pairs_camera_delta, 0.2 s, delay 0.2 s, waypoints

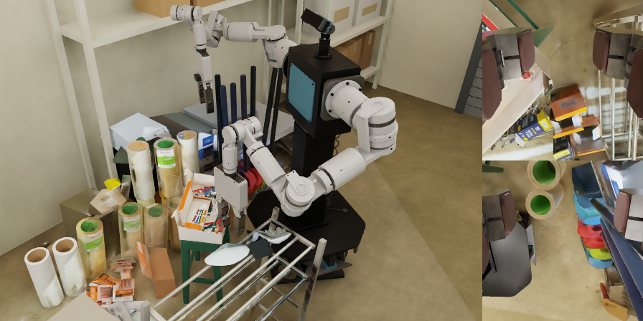R -168 -268 2206, 4 83 56, -31 -52 80, 101. L -39 278 1819, 0 82 58, 62 45 -64, 68. Camera 1756, 0 -83 -56

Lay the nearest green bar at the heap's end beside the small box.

R: position x=+0 y=+0 z=+1 rotation rx=+0.1 ry=+0.1 rz=+0.0 | L: position x=-1 y=+1 z=-3 rotation rx=-0.1 ry=+34.0 rz=+23.7 grip=+1
